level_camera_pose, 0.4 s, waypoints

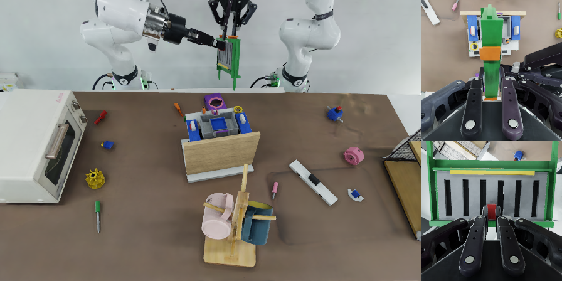R 37 468 683, 94 34 0, -19 53 83, 12. L 62 437 686, -7 95 -30, -98 -12 -15, 24. Camera 884, 2 81 58, 100 -2 0
R509617421594534500481553583012 L516609421493595470402488485024

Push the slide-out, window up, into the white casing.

R509617421594534501480553582027 L515609421493595470402488485000
